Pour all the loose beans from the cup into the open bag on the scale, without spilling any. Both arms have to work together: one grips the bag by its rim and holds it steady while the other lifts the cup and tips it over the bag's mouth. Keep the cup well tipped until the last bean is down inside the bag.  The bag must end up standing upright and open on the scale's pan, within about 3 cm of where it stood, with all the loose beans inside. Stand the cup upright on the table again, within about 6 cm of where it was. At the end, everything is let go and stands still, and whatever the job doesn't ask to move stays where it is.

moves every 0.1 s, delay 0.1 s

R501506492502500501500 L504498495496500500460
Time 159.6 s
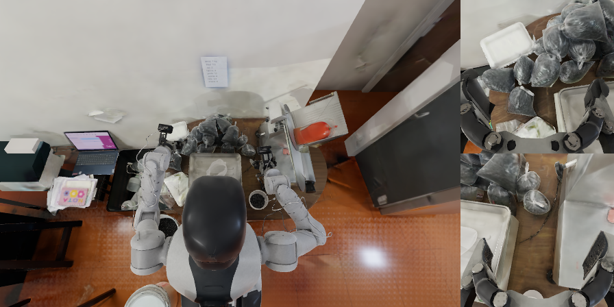C565 R550744361485558580599501517121e604749259 L429740386511558581599501486120e402753277

R502511483503499502500 L509496489492501500460
R505525476504498502500 L516491483487502501460e459460518
R509534476506498503500e502501430 L520489479484502501460e429425521
R510544469505498504500e495497419 L514487474480501505469
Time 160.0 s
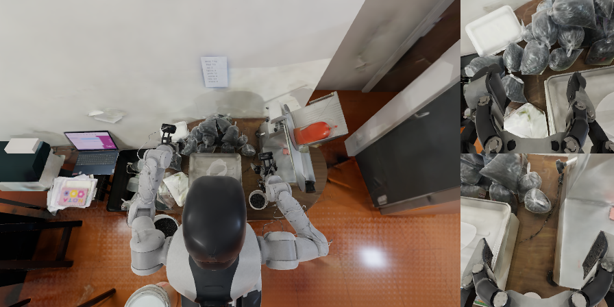C565 R551748355482551584598502519121e604750244 L436739379515570570599495484071e395742282

R511546465504498504500 L517486471478501505483
R510544459504499504500 L520483470477500504500
R510540455504500503500 L522483469477498502500
R507534450503499503500 L522484469480493499500
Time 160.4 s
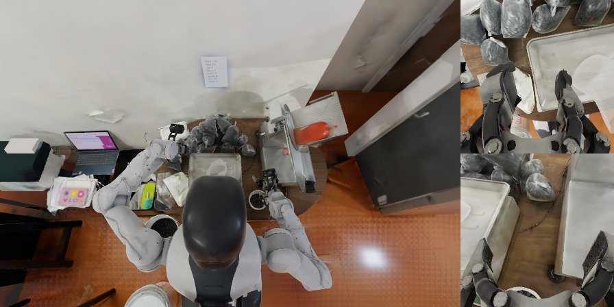C565 R554763342477540589597505523121e599746214 L446736365515590541598491484047e379706291

R506528448503499503500 L524486469482488496500
R504520446503499503500 L525492470486484492500
R501516445503499503500 L523496474490481491500
R500510448504499503500 L515499475492474491500e511405467
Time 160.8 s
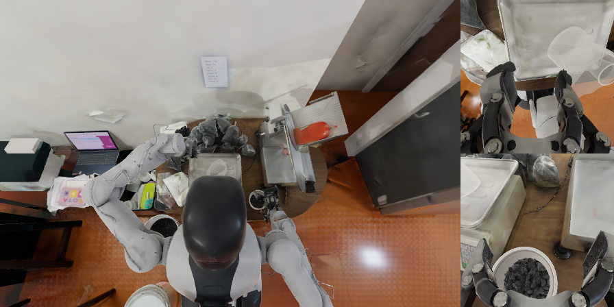C565 R555771322473531591596507527121e591732191 L457732352519596520598481499047e382684293

R499508452504499503500 L513500473492467489500e514413463
R501509461503500503500 L512501471492461487500e512427462
R501511469502500503500e479482485 L511502470492456487500e507445465
R501508483e481494490 L511504469491454486500e505455467
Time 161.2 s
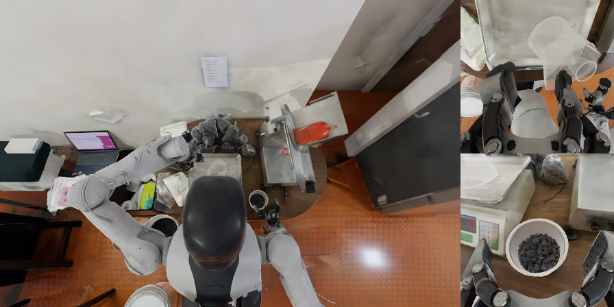C565 R554773304469523592595509530121e583717181 L467731345529594518592468521047e385664286

R503505494 L511506466490453486500e506459468
L509508466489455488500e508462470
L507509468490458490500e509466472
Re488504496 L503509473491464492500e508472477
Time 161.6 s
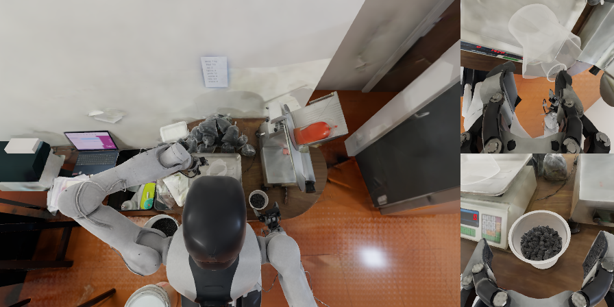C565 R554774303470523592595510529121e579716179 L473731338536591521576458550047e386656280

Re485505495 L500508478493473495500e507480482
R502500501 L497504489497488499500
L499501497
hold
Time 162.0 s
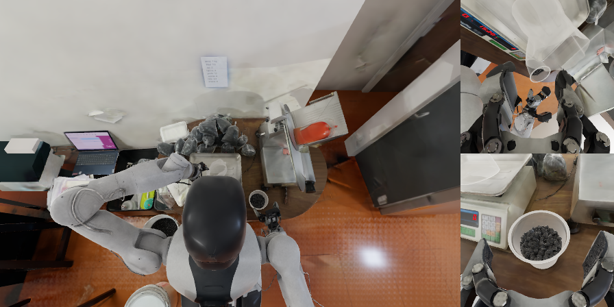C565 R554774303470523593595510529121e577717178 L474733331536590524556459572047e388649275

hold
hold
hold
hold
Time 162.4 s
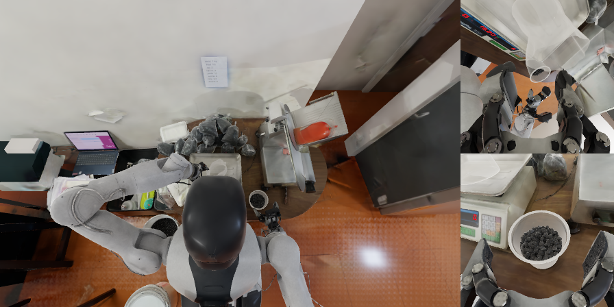C565 R554774303470523593595510529121e576717178 L474733331536590524556459572047e388649275

hold
hold
R499511499498500499500 L502507500
R498523497497500499500 L505514499
R497537497497500499500 L505519498500499501500
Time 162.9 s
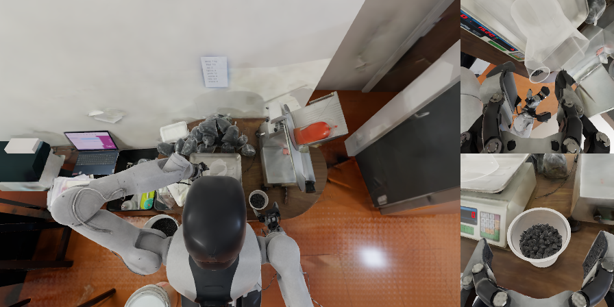C565 R554777302470525592595509529121e576719178 L474735331536590525555458572047e389649276

R496544497497500499500 L505518499
R496542503 L505516499
R496537508 L504515501
R494524516 L504514501
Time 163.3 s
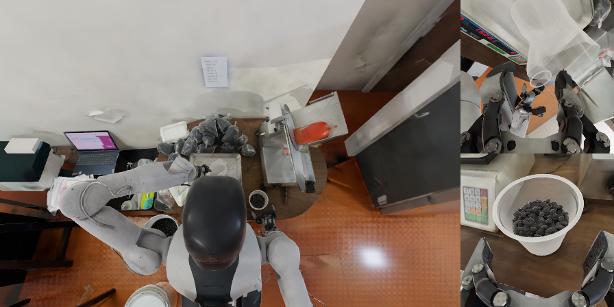C565 R553794302470528591596509528121e576728181 L477741331535590526555458572047e391650280

R492513521 L504512502
R491504523 L503510503
R492502522 L503510504
R495500514 L502506503
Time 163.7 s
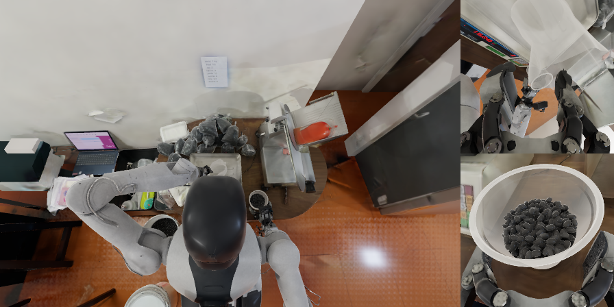C565 R550799309470528591596509528121e575737186 L478746332535590525555458572047e394651283

R498499506 L500503501
L500500501
hold
hold
R500500500499500500460 L500500501500500500460
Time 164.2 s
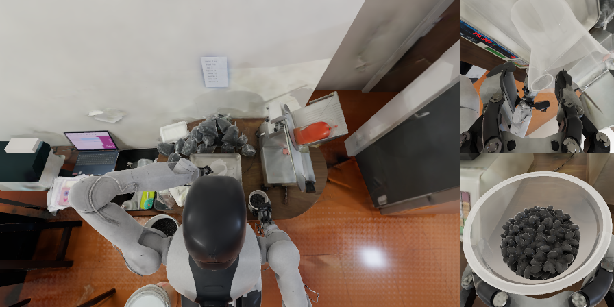C565 R550799312470528591595509528121e575740187 L478747332535590525555459572047e394651284

R500500500499500500460 L500500501500500500460
R500499500500500500460 L500500500500500500466
R500499500500500500460 L500500500500500500485
R500499500500500500460 L500500500500500500485
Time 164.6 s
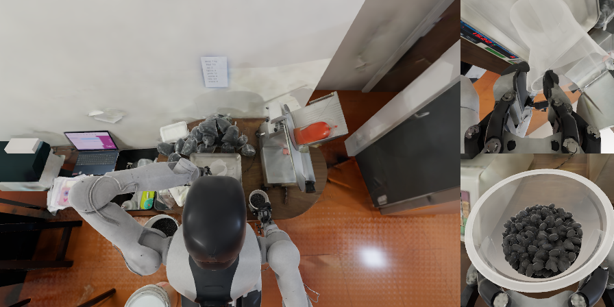C565 R549799312470529591595510528111e575740187 L478747332535590525555459572016e394651284

L500500500500500500485
R500490500
R500481500
R500470501
R500465501
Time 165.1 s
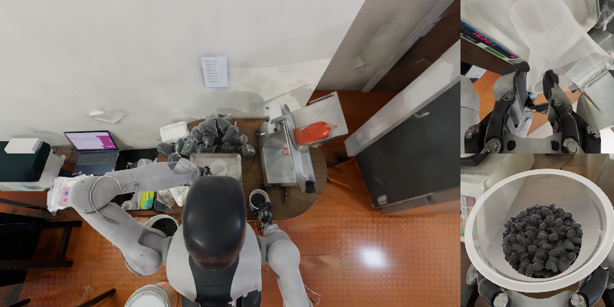C565 R550795312470529591596510528111e576737186 L478747332535590525555459572016e394651284

R498460505501498499490
R497459508502498498490
R495465513503497498490
R494474516502497498490
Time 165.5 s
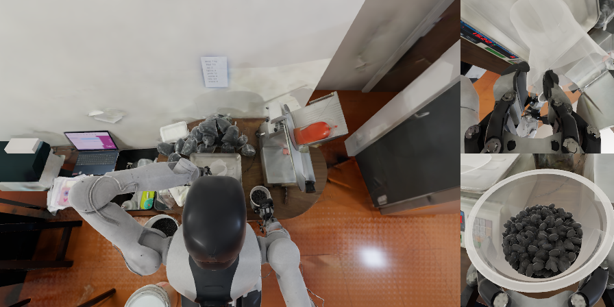C565 R549781314469529590595508530111e577733184 L478747332535590525555459572016e394651284

R496485512502498498490
R498491506
R500497502
R500498501
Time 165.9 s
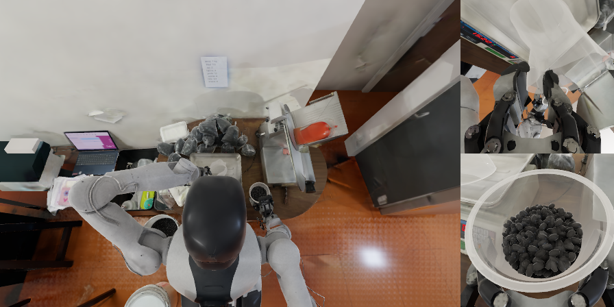C565 R548776317468529590595505532111e579734185 L478747332535590525555459572016e394651284

R500498501
R499498501
R499498501
hold
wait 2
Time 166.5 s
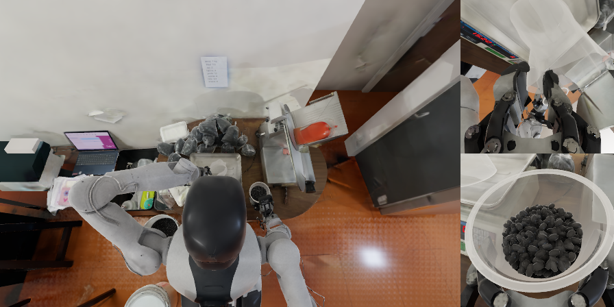C565 R548776317468528590595505532111e579735186 L478747332535590525555459572016e394651284

hold
R497494510501498499490
R493487519501496497490
R487477533504493494490
R483471543506491492490
R478464548508490490490
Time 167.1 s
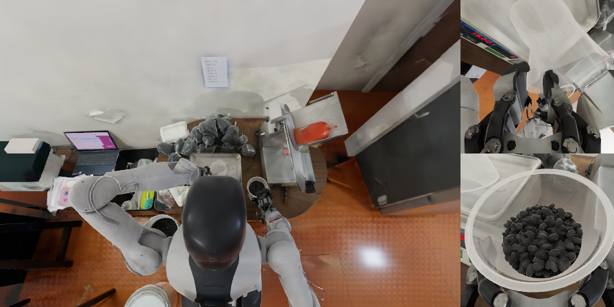C565 R544771326463529588592499539111e583742194 L478747332535590525555459572016e394651284

R475460548509490488490
R471458545511490487490
R469458544513490487490
R468459543513489486490
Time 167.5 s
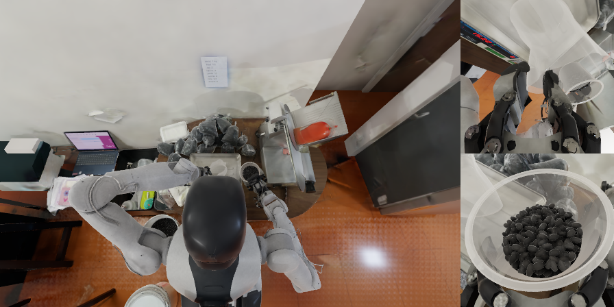C565 R533757344456526586584478550110e591756218 L478747332535590525555459572016e394651284

R467459542513489486490
R468458542514490485490
R468460541514490485490
R469462536516490485490
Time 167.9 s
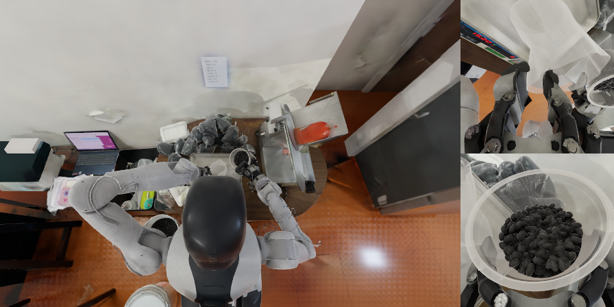C565 R520742360448522582568453556110e593760246 L478747332535590525555459572016e394651284

R470464530517491485490
R473470518517491485490e500487541
R476475510518491485490e504485531
R481484499518492485490
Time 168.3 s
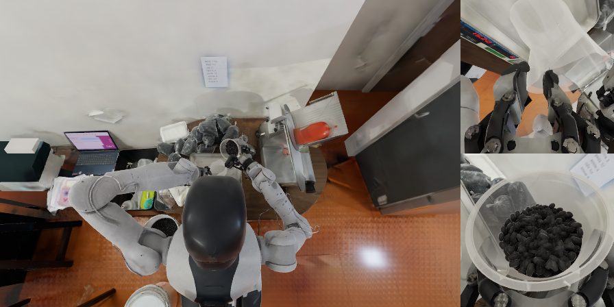C565 R506728369440515578544424548110e592757266 L478747332535590525555459572016e394651284

R483489492518493486490
R486492488517494487490
R488493488515494489490
R491495491512496492490
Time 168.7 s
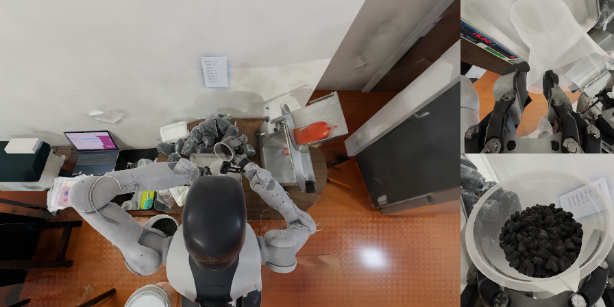C565 R500725365435508575526409533110e595753269 L478747332535590525555459572016e394651284

R494495493509497494490
R497497497505499497490
R500498500
R501499502
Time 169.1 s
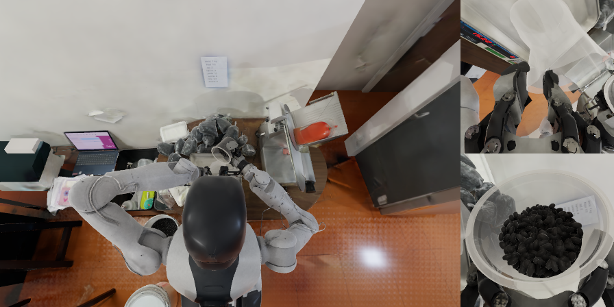C565 R498724362432506573518405524110e597751270 L478747332535590525555459572016e394651284

R502498502
R502498502
R502498502
R502499502
R501499501
